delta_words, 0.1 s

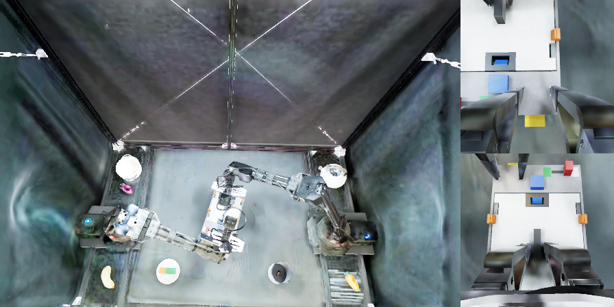R 5 1178 330, -13 88 -46, -96 0 27, 18. L 17 1181 205, 17 84 51, 96 -2 -28, 28. Camera 1251, 2 89 45, 100 -2 0

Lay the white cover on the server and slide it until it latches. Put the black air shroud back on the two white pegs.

R left 2 up 1 near 5 cw 1 open 26 L left 3 down 2 near 1 tipleft 1 open 10
